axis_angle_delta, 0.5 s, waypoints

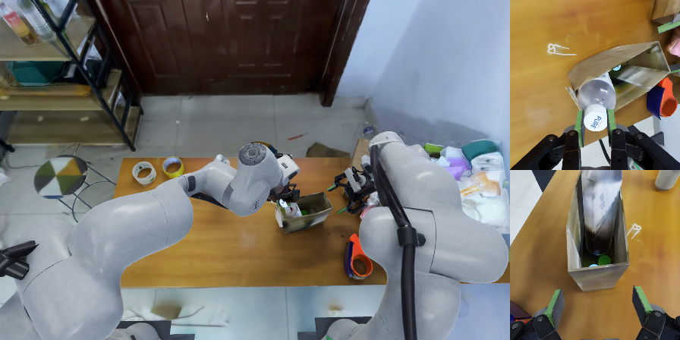R 460 -339 132, -19 71 -68, 97 26 0, 88. L 425 -143 219, 3 -32 -95, -20 -93 31, 31. Camera 64 -24 1108, 48 -2 -88, -2 -100 2

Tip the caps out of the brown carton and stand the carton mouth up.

right position: 0.0 0.1 0.0; rotation: -0.01 0.55 -0.84 0.3
left position: -1.1 -3.0 4.0; rotation: 0.99 -0.01 0.14 10.5; gripper: 2.0
